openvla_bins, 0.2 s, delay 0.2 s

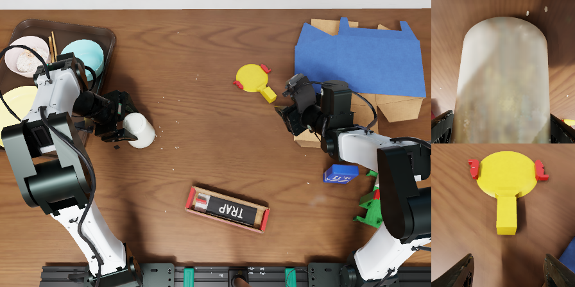R 182 -100 940, -46 -37 81, 81 -55 20, 49. L -202 -46 905, 55 28 78, 0 -94 34, 64. Camera 908, -1 -33 -94

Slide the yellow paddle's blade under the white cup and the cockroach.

119 119 141 128 128 130 136 128 128 128 128 128 128 137
